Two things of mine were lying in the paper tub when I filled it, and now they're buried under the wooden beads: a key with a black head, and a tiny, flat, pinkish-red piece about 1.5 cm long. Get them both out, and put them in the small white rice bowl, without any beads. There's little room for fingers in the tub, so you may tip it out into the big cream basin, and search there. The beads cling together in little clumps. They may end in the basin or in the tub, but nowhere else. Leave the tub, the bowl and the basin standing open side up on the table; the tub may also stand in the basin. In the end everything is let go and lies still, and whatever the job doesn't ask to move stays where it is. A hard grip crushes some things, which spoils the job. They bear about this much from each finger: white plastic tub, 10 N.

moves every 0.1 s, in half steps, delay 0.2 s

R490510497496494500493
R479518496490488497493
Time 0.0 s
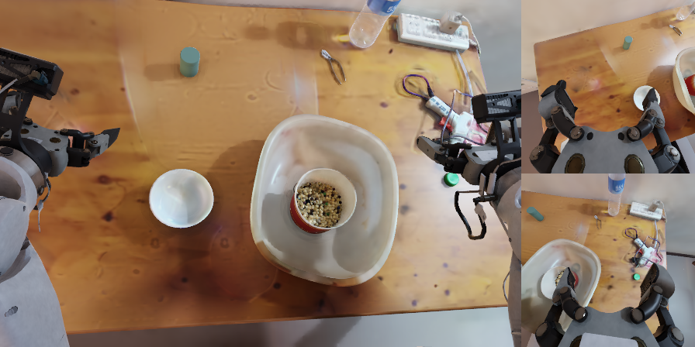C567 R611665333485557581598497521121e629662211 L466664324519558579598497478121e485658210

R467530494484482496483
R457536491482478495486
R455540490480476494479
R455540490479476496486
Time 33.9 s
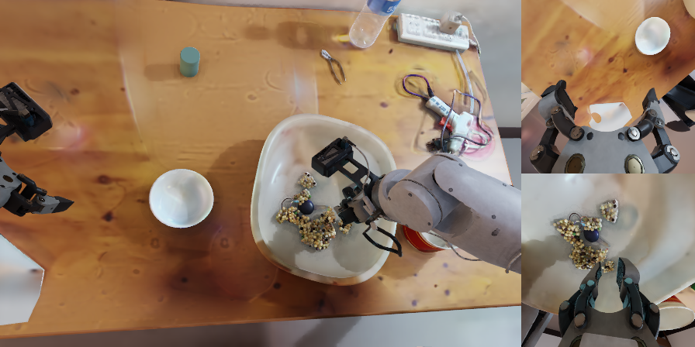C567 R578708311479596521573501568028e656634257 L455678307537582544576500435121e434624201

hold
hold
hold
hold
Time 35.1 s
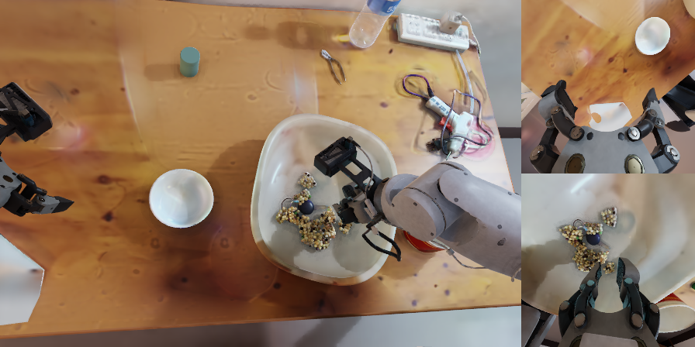C567 R577707311481595524579501561028e656635256 L455678307537582544576500435121e434624201

R488508494492532498513
R489508492493532496509
R488508494493532496505
R487508491492532498500
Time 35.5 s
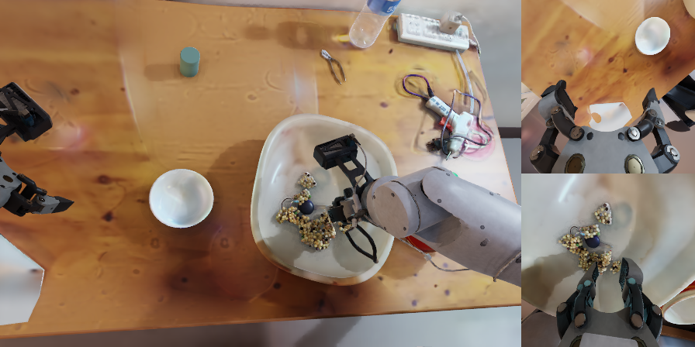C567 R576708310489596524592501539041e651638257 L455678307537582544576500435121e434624201

R489518492494526499500
R489528494495520497500
R495538497496510498500
R495542497e482528479
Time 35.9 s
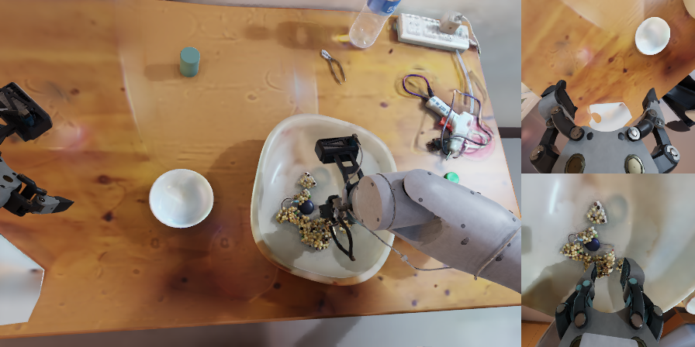C567 R574711310495598521598501519044e646641258 L455678307537582544576500435121e434624201

R498528495497500501495e489520483
R497512492497502501495
R496500498500500500495
R496500498500500500495
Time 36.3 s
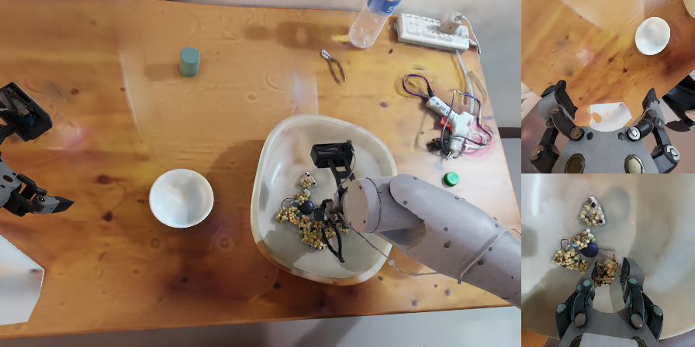C567 R574717309496598521599500516041e643645256 L455678307537582544576500435121e434624201

R496500498500500500495
R496500498500500500495
R498500499500500500495
R498500499500500500495
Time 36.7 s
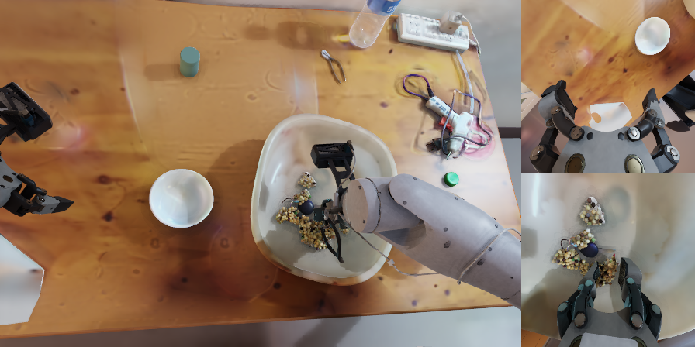C567 R574717309496598521599500516035e643645256 L455678307537582544576500435121e434624201

R500500500500500500495
R500500500500500500495
R500500500500500500495
R500500500500500500495
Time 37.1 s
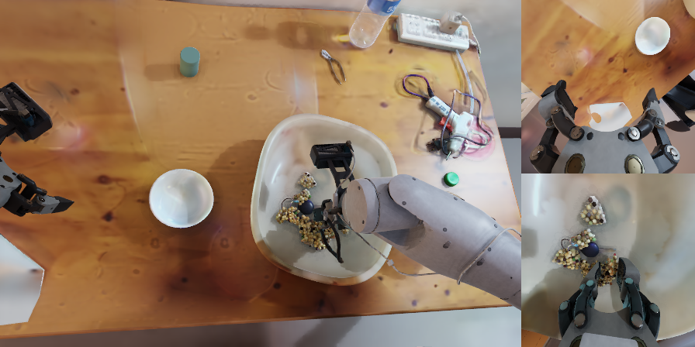C567 R574717309496598521599500516028e643645256 L455678307537582544576500435121e434624201

R500500500500500500495
R500500500500500500495
R500500500500500500495
R500500500500500500495
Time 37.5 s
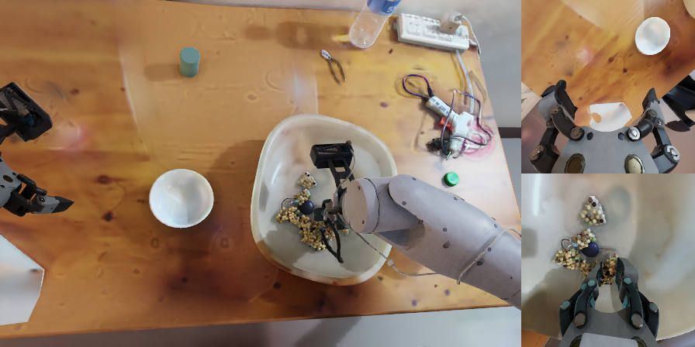C567 R574717309496598521599500516023e643645256 L455678307537582544576500435121e434624201

R500500500500500500495
R500500500500500500495
R500500500500500500495
R500494500500500500508
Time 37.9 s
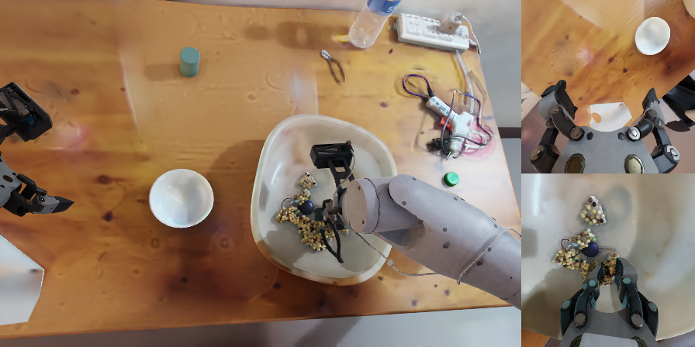C567 R574717309496598521599500516021e643645256 L455678307537582544576500435121e434624201

R500488500
R502476501
R504468502
R503462504
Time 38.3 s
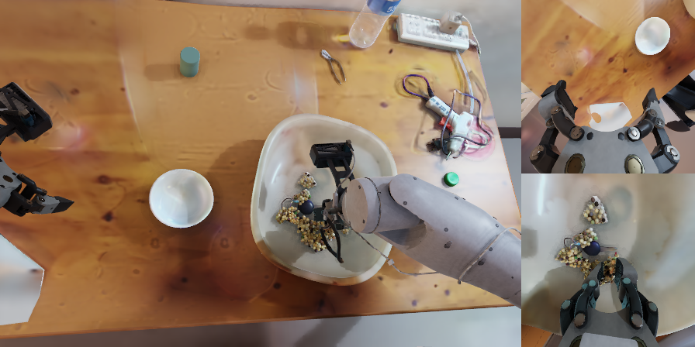C567 R573715309496598520599501516021e643644257 L455678307537582544576500435121e434624201

R503460504
R503476504
R504492505
R504500500
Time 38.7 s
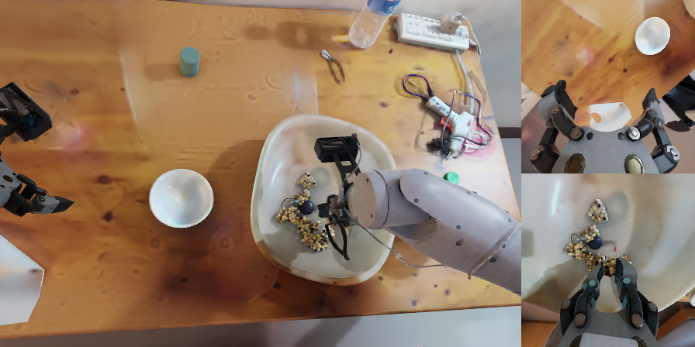C567 R573708309496598520599501516021e645642259 L455678307537582544576500435121e434624201

hold
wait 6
R502504517500496500500
R506506532500492500500
R508508554502490501500
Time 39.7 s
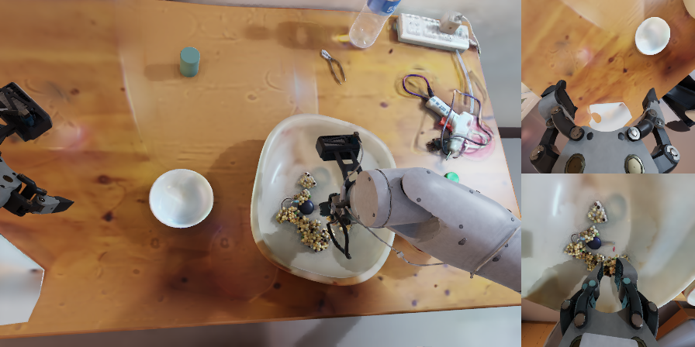C567 R574708309496598521599500517021e645641259 L455678306537582544576500435121e434624201

R509510565502488501500
R511512569502488501500
R510512568502488501500
R507526556502492501500
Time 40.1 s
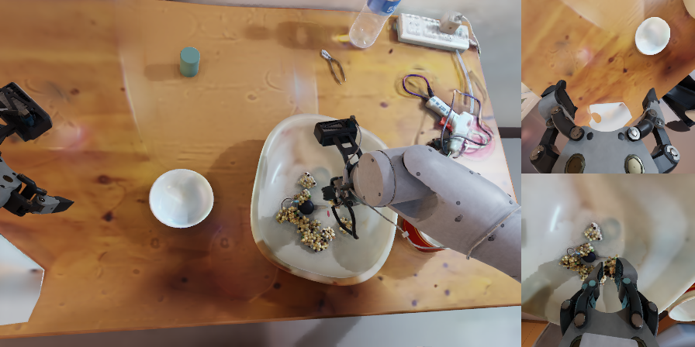C567 R576710320494598521597500526021e643640261 L455678306537582544576500435121e434624201

R505538543
R500528518499498502517
R495510504499500502517
R496502500499500502511
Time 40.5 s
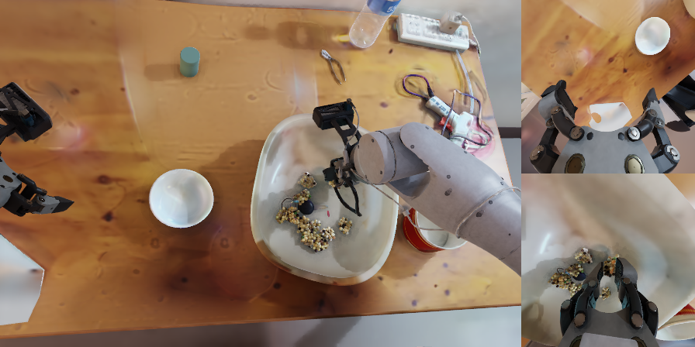C567 R578716330493597522595500532025e639640264 L455678306537582544576500435121e434624201

hold
hold
hold
hold
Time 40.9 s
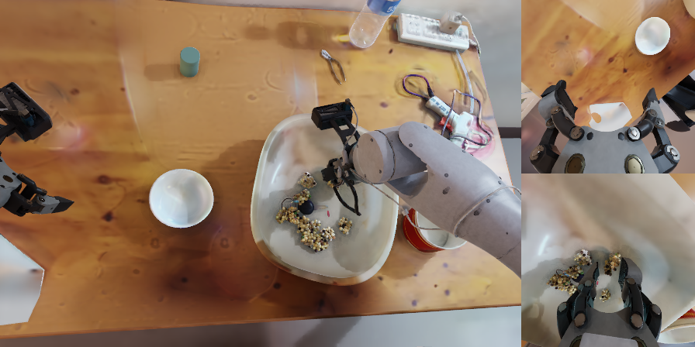C567 R577716330492597521595500532036e639640264 L455678306537582544576500435121e434624201

R497488501
R500476500
R501460498
R503454495
R506458480
R510464467
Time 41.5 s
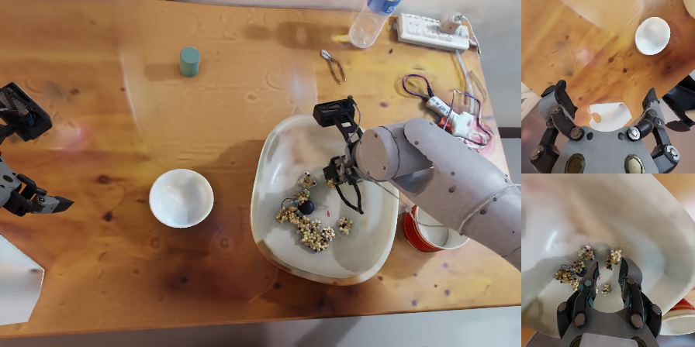C567 R577711329492598521595501532036e640639264 L455678306537582544576500435121e434624201

R512482477e528484499
R507496490e514488503
R506500501
hold
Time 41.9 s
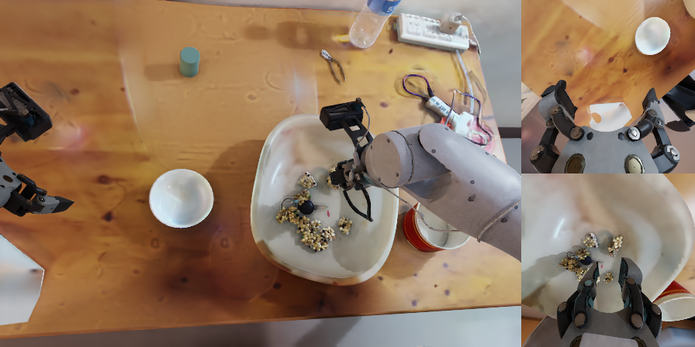C567 R578706324492597521595501531036e645637263 L455678306537582544576500435121e434624201

hold
R507506490498500499492
R510512480496500498492
R512524464493498496476
R513532453490496497480
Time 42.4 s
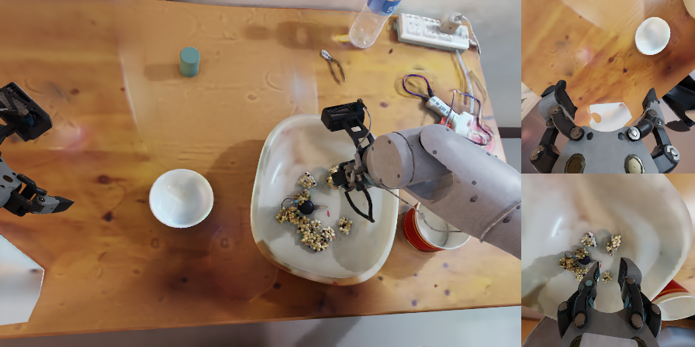C567 R579707323493598520595501531030e646637263 L455678306537582544576500435121e434624201

R514542460490498497485
R510550472495500497495e502506492
R506550485
R504544493
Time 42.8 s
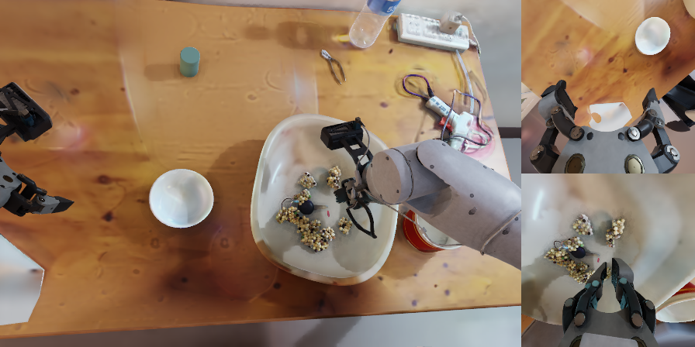C567 R581713317494599516594501533006e647638261 L455678306537582544576500435121e434624201

R498524483
R492510469
R492502464
R493502465
